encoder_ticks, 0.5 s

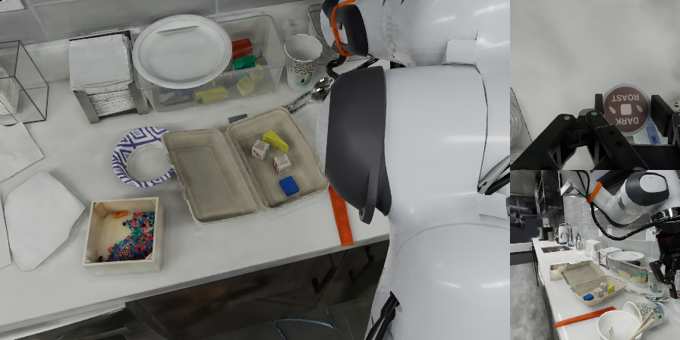R joints -21 23 -16 -103 -17 129 -76, 511 -435 130, -12 -32 -94, -78 62 -11, 50. Camera 86 132 802, 45 -22 -86, -45 -89 0
1811,2309,1870,881,1859,3521,1186,50

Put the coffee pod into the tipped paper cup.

1844,2053,1832,619,1956,3534,1704,10
